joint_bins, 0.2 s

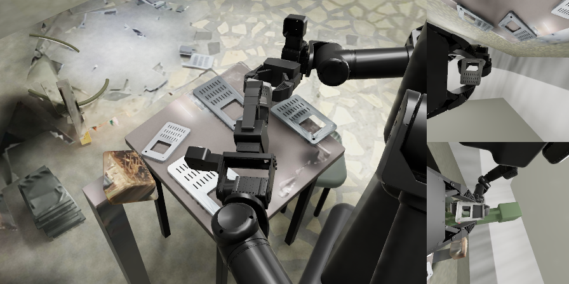R joints 1 -21 24 -94 -38 -10 72, 326 10 228, 0 94 33, 99 4 -12, 55. L joints 1 52 -30 -114 136 36 -9, 326 14 229, 32 -94 8, 19 15 97, 73. Camera 108 599 873, 30 -52 -80, -87 -49 0

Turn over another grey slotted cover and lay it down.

128 128 128 128 128 128 128 202 128 128 128 128 128 128 128 172
